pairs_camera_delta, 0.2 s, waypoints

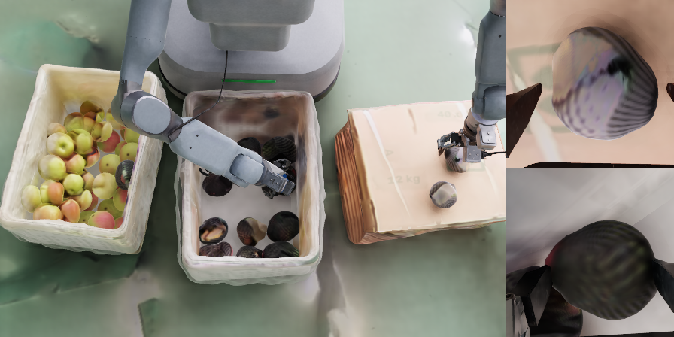R 99 39 1967, 40 14 91, -46 89 7, 78. L 580 -34 1837, -2 44 90, -100 -4 0, 100. Camera 1924, 2 -34 -94

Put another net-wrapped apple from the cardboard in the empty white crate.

R: position x=+0 y=+0 z=+0 grip=-6 | L: position x=+1 y=+3 z=+4 rotation rx=+0.1 ry=+0.3 rz=+0.0 grip=+1
